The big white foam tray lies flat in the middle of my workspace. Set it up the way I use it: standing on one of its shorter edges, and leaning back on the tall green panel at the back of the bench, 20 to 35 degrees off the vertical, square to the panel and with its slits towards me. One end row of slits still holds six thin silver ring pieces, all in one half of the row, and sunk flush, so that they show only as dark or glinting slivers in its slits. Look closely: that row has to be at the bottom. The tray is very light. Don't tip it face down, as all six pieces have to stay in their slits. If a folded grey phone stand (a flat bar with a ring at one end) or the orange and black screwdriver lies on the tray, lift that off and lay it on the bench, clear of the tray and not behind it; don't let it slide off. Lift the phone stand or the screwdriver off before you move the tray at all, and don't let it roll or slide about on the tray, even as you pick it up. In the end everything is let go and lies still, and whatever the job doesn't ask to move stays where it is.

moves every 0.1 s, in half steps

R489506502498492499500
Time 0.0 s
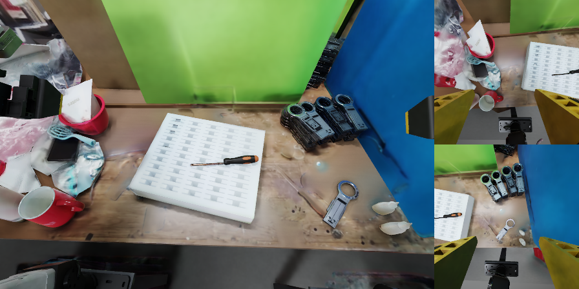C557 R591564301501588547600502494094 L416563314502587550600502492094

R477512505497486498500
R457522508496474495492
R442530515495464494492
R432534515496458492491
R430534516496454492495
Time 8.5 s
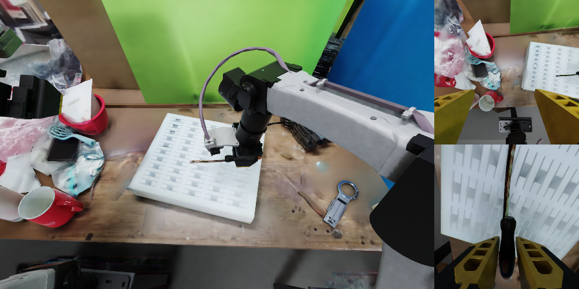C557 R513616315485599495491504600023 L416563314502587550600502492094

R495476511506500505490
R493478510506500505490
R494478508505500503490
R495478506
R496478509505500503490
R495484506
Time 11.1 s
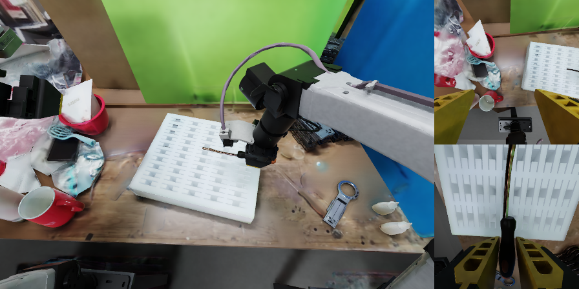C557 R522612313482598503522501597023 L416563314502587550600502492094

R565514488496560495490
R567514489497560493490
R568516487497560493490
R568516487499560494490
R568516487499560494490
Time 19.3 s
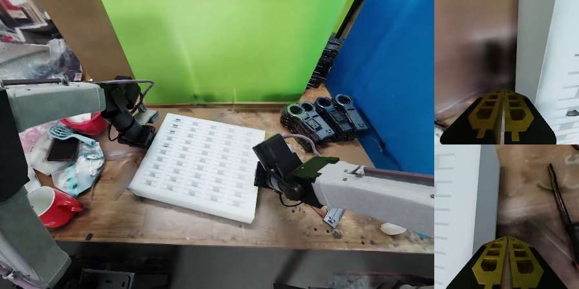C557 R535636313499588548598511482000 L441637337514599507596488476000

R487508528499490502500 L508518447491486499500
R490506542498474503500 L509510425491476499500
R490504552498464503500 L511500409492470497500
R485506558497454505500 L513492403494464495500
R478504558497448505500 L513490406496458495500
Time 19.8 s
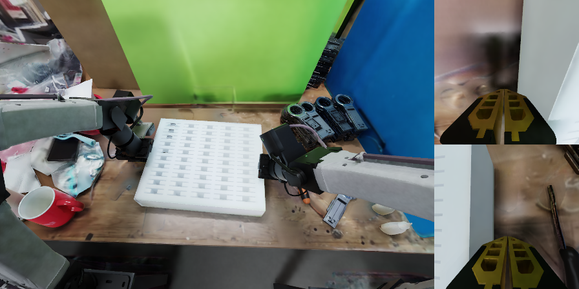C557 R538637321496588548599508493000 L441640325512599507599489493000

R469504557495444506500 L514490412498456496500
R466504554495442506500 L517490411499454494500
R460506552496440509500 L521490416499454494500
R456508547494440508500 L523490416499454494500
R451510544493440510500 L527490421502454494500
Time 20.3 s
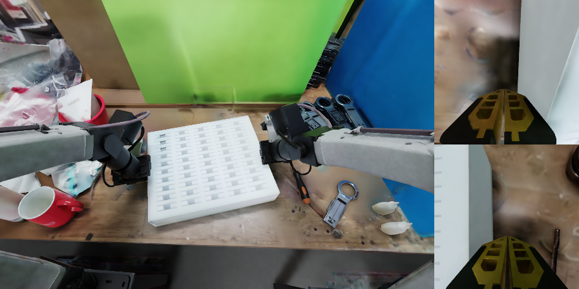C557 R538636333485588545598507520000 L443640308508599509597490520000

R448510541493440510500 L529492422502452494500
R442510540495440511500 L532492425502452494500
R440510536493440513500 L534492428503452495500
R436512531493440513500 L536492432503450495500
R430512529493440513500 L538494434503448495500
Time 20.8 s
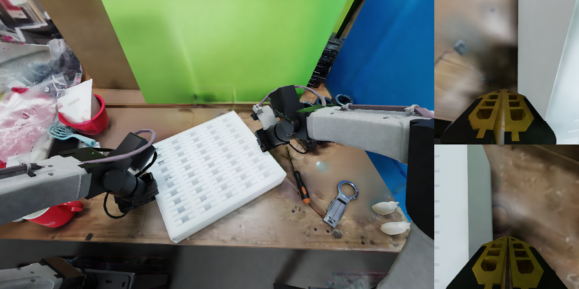C557 R534636344475589538588505547000 L450639294505599511589490545000

R426514524492440514500 L538494436503446495500
R422514520492440514500 L537494438503446495500
R421516514491440516500 L537494445506446495500
R420516509491442516500 L538494451506446495500
R426518501491450516500 L527494465507454497500
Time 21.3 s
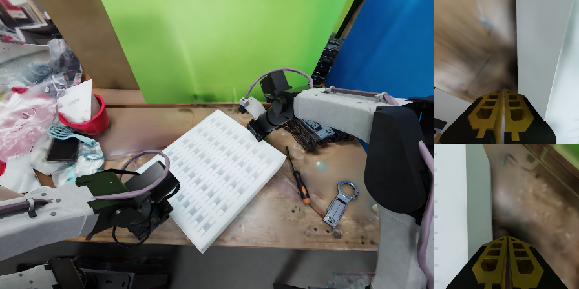C557 R526635352466590528572505570000 L460639281503599512574490567000

R433518494491458516500 L516494477506460499500
R457518499491470513500 L492494480507472500500
R480518508491478513500 L475492477507482500500
R499514522492486511500 L457488467509488501500
R518510533492490511500 L443490456506494505500
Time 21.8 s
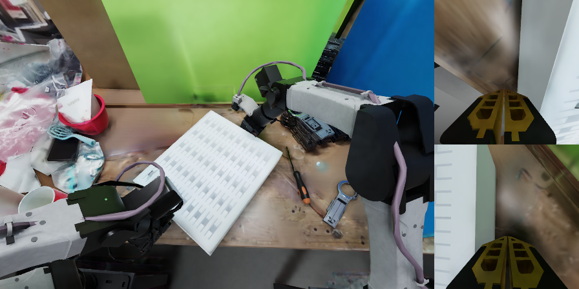C557 R522634355460589521561509578000 L461637275506599514564485575000

R523472526494494508500 L445458468504496508500
R522436514494498508500 L455424487503500507500
R505426472495500504514 L475412539503502502514
R495424438497500500510 L492412583503504495511
R496444413498500496520 L488450592497506498523
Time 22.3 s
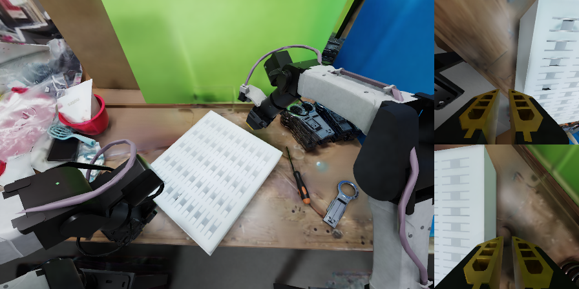C557 R526624352461590518562511578014 L456622280504599514561486578015

R490462404497500493512 L485484583490512500515
R489488406496502492507 L485502576487514501508
R495506438492504494500 L488502548493514500500
R500508438492504494514 L493498551494514498516
R500506431493504493514 L492496563494510498516
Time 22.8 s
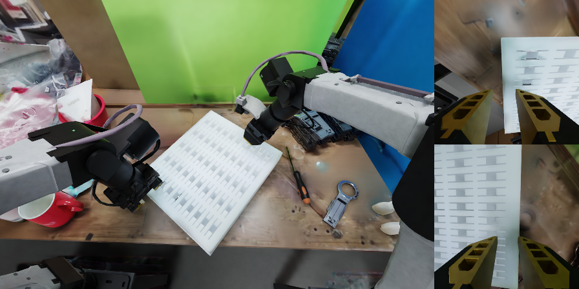C557 R525621336467593516562509578033 L455621294505600507563492577038

R499500413494504491507 L489498581491508499508
R495494442498504496500 L488500551494508498500
R498496442496504495514 L488500551494508498517
R499502433495506494514 L488498558492506497516
R497506412493504490507 L487500577491504499508
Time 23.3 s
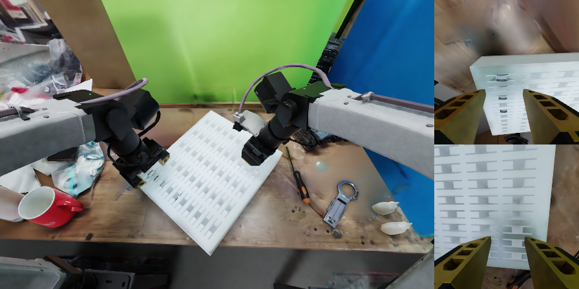C557 R523621321473595514563506577050 L455622309507600503563493577058

R495500438496504495500 L485502548493504500500
R499500440496506495514 L487500549493506500516
R502506432494506491513 L486498557491504499516
R498508420493506490506 L485500573491504499508
R498504437495504494500 L484502550491504499500
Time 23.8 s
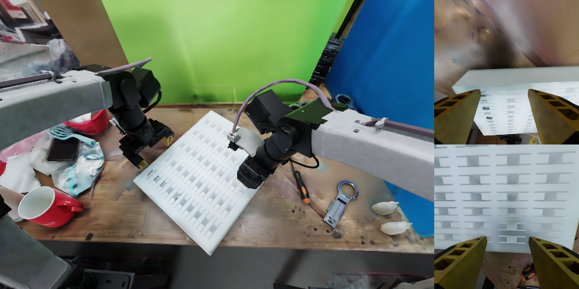C557 R521620307478597514563504577063 L454622323508600498564496577074

R504506446494506495514 L484502536493504500514
R508508451493506493514 L486498529494504498514
R505508449493506493507 L486500529496502499506
R505508455492504494500 L484502523
R507506463494506495500 L483502517494502501500
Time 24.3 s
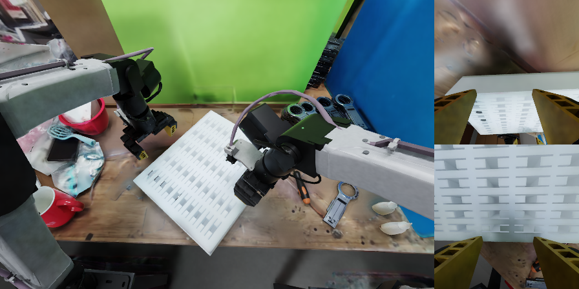C557 R521620299481597513564502577077 L455622330510599495565497576087

R506508467494504495500 L483500513494502501500
R505508469494504495500 L483500513
R507508470494504495500 L485500511
R505508472492504497500 L483502510494502501500
R507508473494502498500 L483502510494500501500
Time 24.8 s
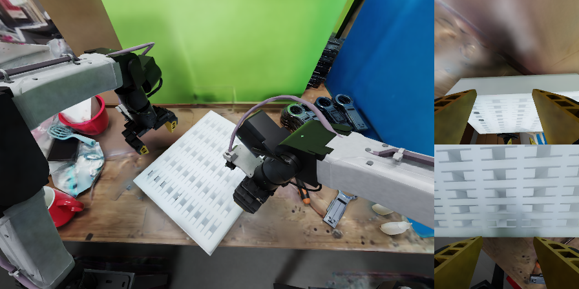C557 R520620295483598512565502576077 L455622334510599494565498576087

R506508477494502498500 L482502504
R507508483494502498500 L483502500
R507508487 L484500496
R507508487 L484500496
R507508487 L484502496
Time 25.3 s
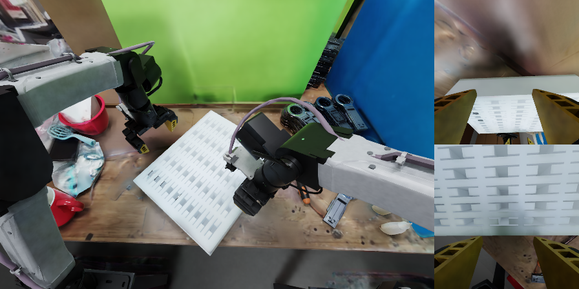C557 R521620294483598512566502575077 L454622334510599493565498576087

R507508487 L484502496
R505506489 L487502498
R502502494 L492502497
R501500496 L497502498
hold
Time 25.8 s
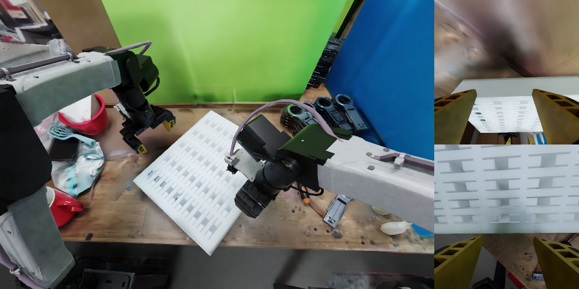C557 R522621293485598511566502575077 L453622334510599492565499576087

hold
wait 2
R504502478500498497507 L504508508497498498506
R506502457497498493507 L510514517494494495506
R507514436501496496513 L514534515488494489500
R506526433506498499510 L518548506484496481500
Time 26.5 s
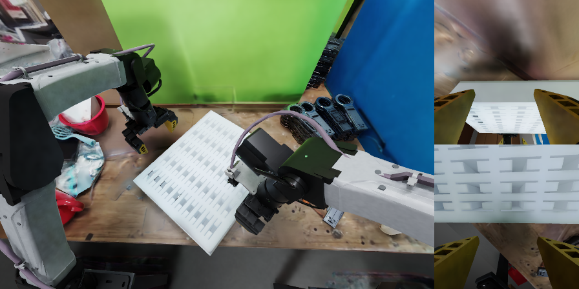C557 R522622284486599508564503577091 L453626335512598487564502577093

R507524453507500500505 L516540499487496481500
R498542486513504509500 L521540495488498479500
R488560513522504518500 L527542490488500476500
R496554509515504510500 L524538488490500480500
R491546513510502507500 L531536473487500483500
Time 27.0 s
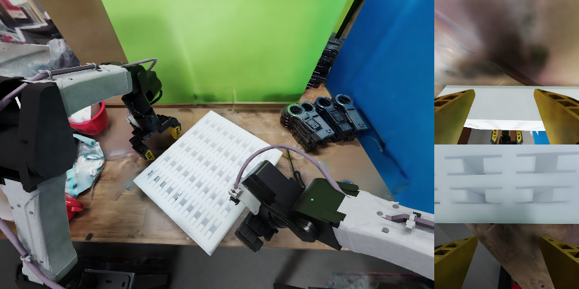C557 R521631281476596518564502577093 L456634334522595479563502578093

R468536531513502512500 L537526465489500485500
R463532535510500510500 L543518464491500486500
R473536525502500501500 L541514463491500489500
R486526522501496498500 L537506470494494491500
R492512529503490500500 L528502471496490492500
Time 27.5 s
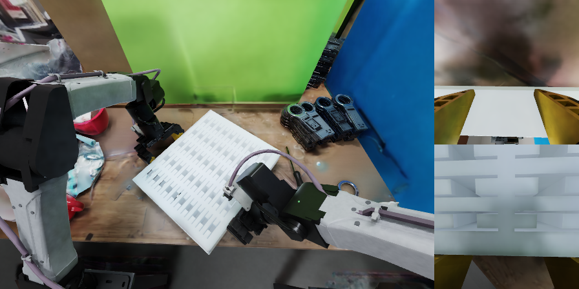C557 R517636285471593522564501577093 L459639331528593476563502578093

R502504541503480502500 L521496468495480494500
R510502554505470503500 L518488464496470492500
R513500564506460502500 L518482461496462492500
R510494569508454503500 L516482460494456491500
R506490573508452506500 L516480460491454491500
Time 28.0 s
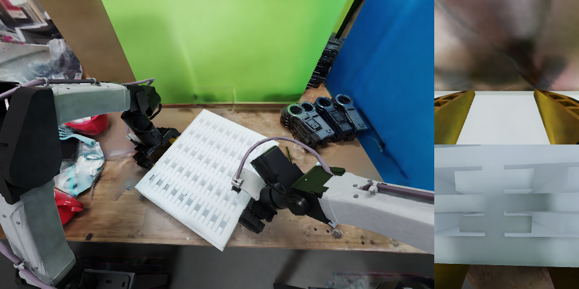C557 R523638292470594516552502585093 L458640327530594482549501587093

R504490577507450507500 L518480458491452491500
R500488576509448509500 L521478461494452491500
R497488576509448509500 L524478460495452489500
R496488574507448510500 L524478463495452489500
R494490567507452510500 L524478466494456491500
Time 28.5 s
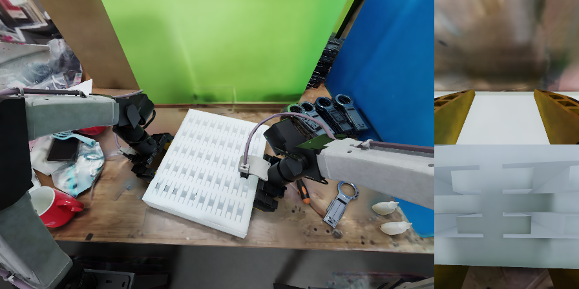C557 R529637304468594507529503596093 L457640322534594491525501597093

R489492556506458512500 L525478471494464491500
R489494546505464511500 L525478476496470492500
R489496539504470508500 L526478481499476492500
R490498535504472508500 L524478483501480491500
R491500530503476507500 L523478485503484492500
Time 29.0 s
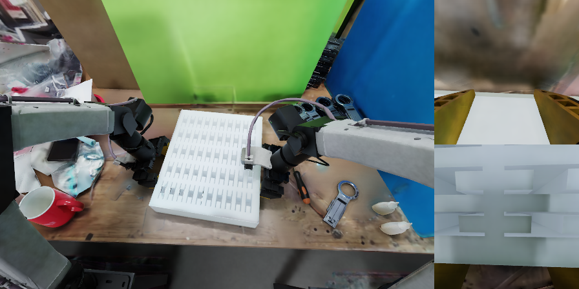C557 R531636311467594503515502599093 L457640319534594494509503600093

R490500525501478508500 L522476486503486492500
R490502525501480508500 L523478489502488494500
R491502526501480508500 L520478490503488495500
R490502525500482507500 L520480490503488495500
R488502521501486508500 L519480491503492495500
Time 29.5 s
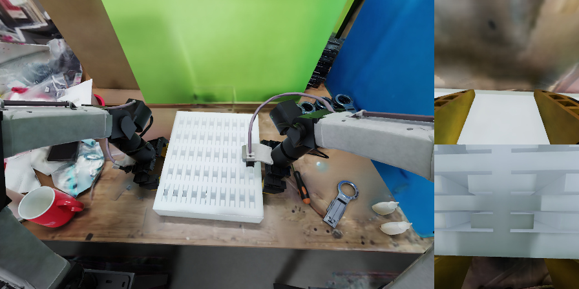C557 R532636314467594501507501600093 L458640318535594496503503600093

R486502517501488508500 L517482493503494495500
R486504512500490507500 L517484493503496495500
R486504512500492507500 L517484493503498495500
R486504512500492507500 L519482494505498496500
R487506511500494507500 L515484496503498495500
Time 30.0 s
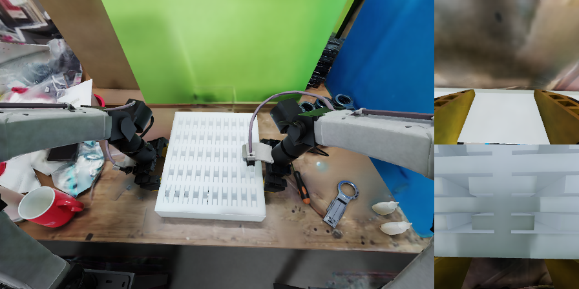C557 R533636315466594501505501600093 L459638317535594497501502600093

R487504508498496506500 L511488498
R488504503499496504500 L508494499
R490504500 L508498499
R491504499 L510496500
R492502497 L510496500
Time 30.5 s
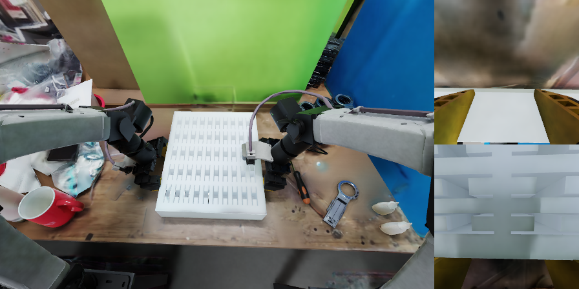C557 R532636316465594500503501600093 L459638317535594498500502600093

R492502497 L508496499
R494500498 L508496499
R494500498 L507496500
R494500498 L507496500
R494500498 L507496500
R494500498 L507496500
R494500498 L507496500
R494500498 L507496500
R494500498 L507496500
R494500498 L507496500
R494500498 L507496500
R494500498 L507496500
R490484497499500504500 L512480501
R484466498498500506500 L517464500500500493500
R480430503507500507500 L521428505509500491500
R475400507513500509500 L525400513515502489500
R476376520530500509500 L525384530531504491500
R475356531547502509500 L526382543546506491500
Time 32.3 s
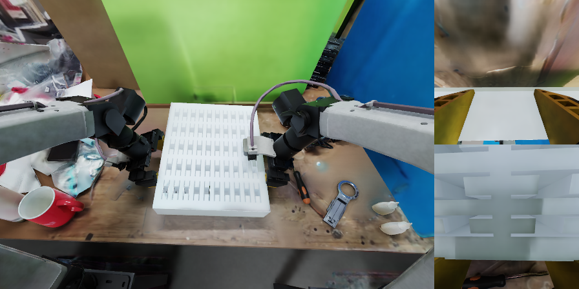C557 R533628317466594504502496600093 L459625317536593506498494600093

R474368536555500510500 L522398548550506492500
R475388539555500510500 L521414550551506495500
R477410532549498508500 L522434548546508494500
R478428524545498505500 L524448542541508495500
R477434525543498506500 L524456542541508495500
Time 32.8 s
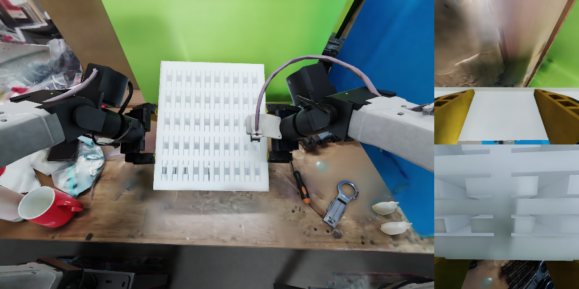C557 R533611330465585540503459591093 L459609329536584540498458591093

R477436528544496504500 L523458544540508496500
R477438532544496504500 L523458551541510498500
R477442535544494504500 L523460554541510498500
R476446540544494504500 L524464559541510498500
R477448542541492505500 L524466562540510496500
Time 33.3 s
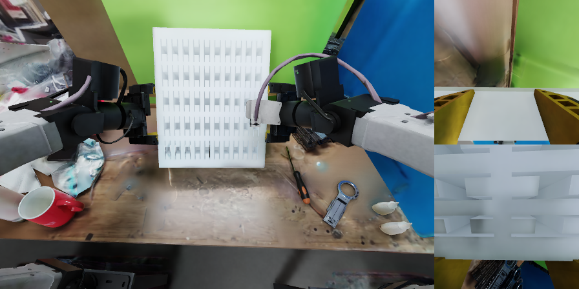C557 R533601344467567567503430571093 L460599343536566566498430571093

R476456547541492505500 L523474568540510496500
R475472551538490502500 L524488574537512497500
R473504552532490501500 L522516572532510501500
R474524550527490500500 L521536570528510503500
R472530522513490499500 L521540542515510503500
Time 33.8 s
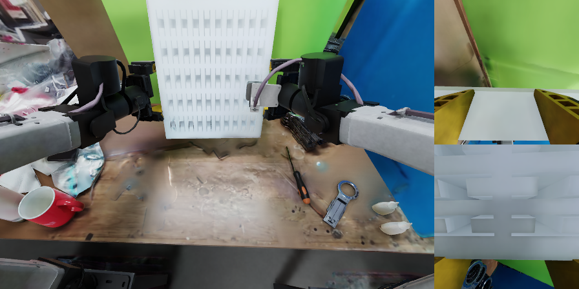C557 R534594361467541585503411545093 L460593360537541584497411545093

R475546507506490499500 L519554528505510503500
R475548504503492500500 L517554524505510503500
R476550503502492501500 L515552523505508503500
R479558492493492500500 L513560512497508505500
R481552486490494500500 L513554507492508504500
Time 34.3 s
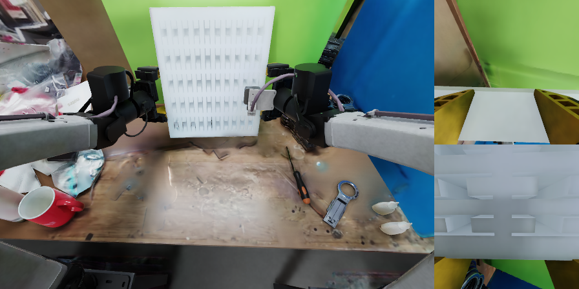C557 R534601365467537587502408540093 L460600365537538585498409541093

R482544484490494500500 L511546505493506503500
R483540483490494500500 L511540505495506504500
R483532483492494501500 L510534503498506503500
R486532482492494501500 L508534503496504502500
R487534483490496500500 L506534505495504504500
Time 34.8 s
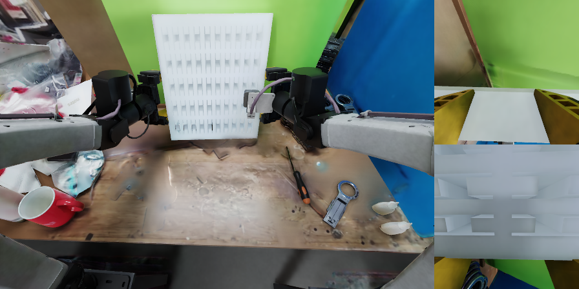C557 R534604366467538586502409541093 L460604365537539584498410543093

R489536485490496500500 L504538505495504504500
R489536485490498500500 L501538506495502504500
R489530485492498501500 L501532506495502504500
R490526483492496501500 L502526504497502505500
R490524483492496501500 L502524504
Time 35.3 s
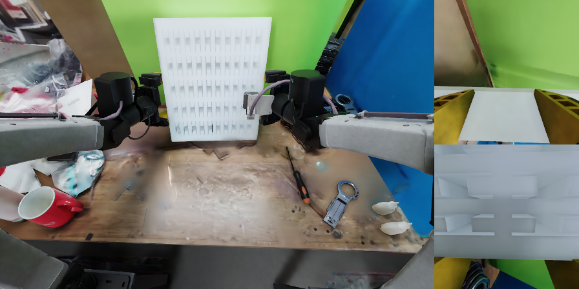C557 R534606366467539586501409542093 L460606366538540584498410544093

R490524483492498501500 L502524504
R490524483493498500500 L502524504
R490522483493498500500 L502524504
R491520486493498500500 L502520504
R490512490 L500510503
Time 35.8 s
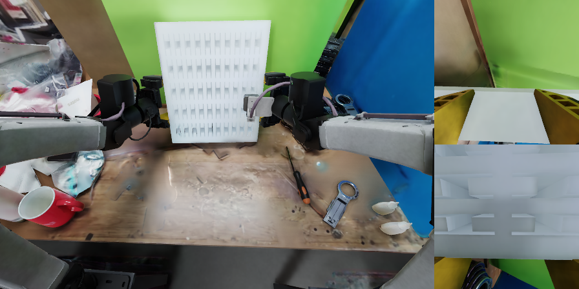C557 R534608365466541585501410543093 L460608366538541583499411545093

R490510490 L500506503
R491508491
R493508493
R493506493
R493506493
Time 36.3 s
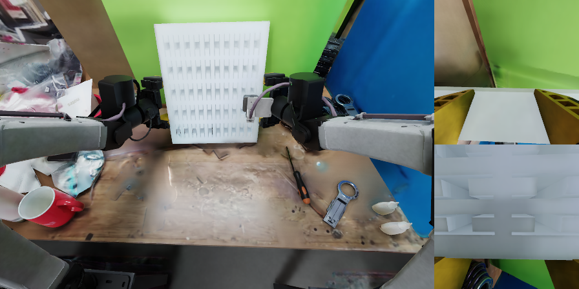C557 R533608365467541585501410544093 L460609366538542583499411546093

R495506494
R495506494
R495506494
R495504494 L502496501
R495506494 L502496501
R495506494 L502496501
R495506494 L502496501
R495504494 L502496501
R495504494 L502496501
R495504494 L502496501
R506504495 L489496502
R519504494 L477496501
R529504494 L467496501
R536502494 L459496502
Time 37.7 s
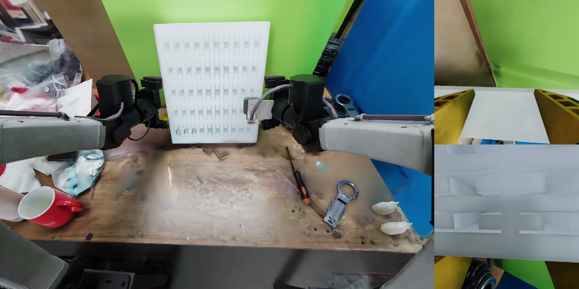C557 R533610364464543583501411546093 L460609366540542582501411545093

R542494500 L454498502
R550484506504506498500 L449498503500492500500
R552478510507508497500 L448500504500488500500
R558474515508510496500 L443500504499486502500
R563468518510510497500 L439500506499484502500
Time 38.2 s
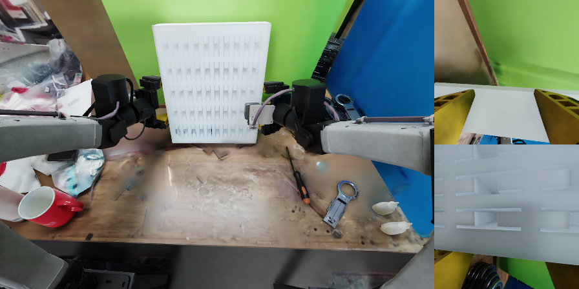C557 R533613361459545580501413549093 L460609365545541579503411545093

R569466520511512495500 L438500505499484502500
R569466520512514494500 L435502505499482502500
R566462521512516494500 L437502506499480502500
R566458525513518492500 L439502506498478503500
R566456528513518492500 L438502507498476503500
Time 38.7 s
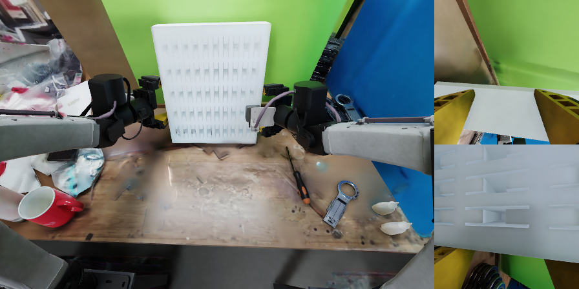C557 R533614360457546578500414551093 L459608365548540578504410544093

R568456529515520493500 L438502507498476503500
R568454529515520493500 L438502507498476503500
R559454525513518495500 L444502506498476503500
R542460520513514495500 L457506501498480503500
R522474514508510496500 L471514499496486502500
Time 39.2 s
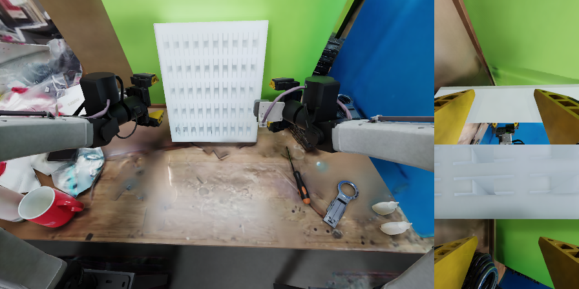C557 R540610362462543582500412547093 L454607366542540581502410543093

R511488508504506498500 L481516499494490501500
R505494506 L490510500496494499500
R504494505 L497506500
R499494504 L501504498
R499494504 L501504498
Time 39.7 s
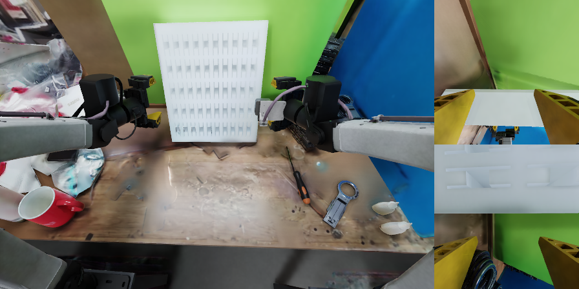C557 R541610363465543583500411546093 L452608366539542582500411545093

R498494503 L501504498
R498494503
R499496502
R499496502
hold
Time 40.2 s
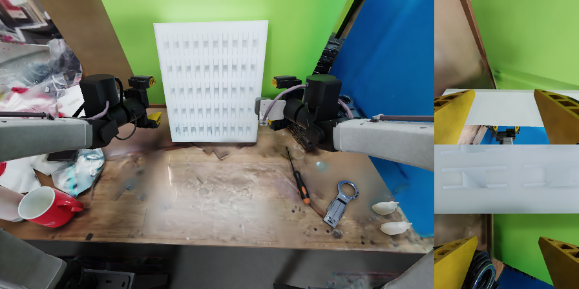C557 R541609363464542583501411546093 L452609366539542582500411545093

hold
R502494484 L499494484
R503486468 L498486469
R505476442 L494468447
R506482423 L493450438
